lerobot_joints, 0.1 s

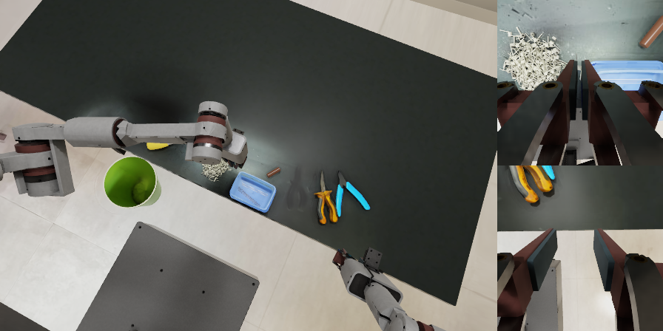R joints 113 -71 -81 -119 21 126 3, 396 -411 109, 30 -1 -95, -2 -100 1, 36. L joints -133 -110 156 -68 -31 99 -71, 497 -61 71, 5 -5 -100, 1 -100 5, 3. Camera 310 -190 831, 25 12 -96, 42 -91 0
{"right_j1.pos": 113.5, "right_j2.pos": -70.8, "right_j3.pos": -81.2, "right_j4.pos": -118.9, "right_j5.pos": 21.4, "right_j6.pos": 126.0, "right_j7.pos": 3.1, "right_grip.pos": 46, "left_j1.pos": -133.2, "left_j2.pos": -109.5, "left_j3.pos": 155.8, "left_j4.pos": -68.2, "left_j5.pos": -31.0, "left_j6.pos": 98.8, "left_j7.pos": -71.3, "left_grip.pos": 4}

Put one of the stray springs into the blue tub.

{"right_j1.pos": 113.5, "right_j2.pos": -70.8, "right_j3.pos": -81.2, "right_j4.pos": -118.9, "right_j5.pos": 21.4, "right_j6.pos": 126.0, "right_j7.pos": 3.1, "right_grip.pos": 46, "left_j1.pos": -133.4, "left_j2.pos": -113.5, "left_j3.pos": 161.8, "left_j4.pos": -66.8, "left_j5.pos": -32.2, "left_j6.pos": 96.1, "left_j7.pos": -66.1, "left_grip.pos": 0}
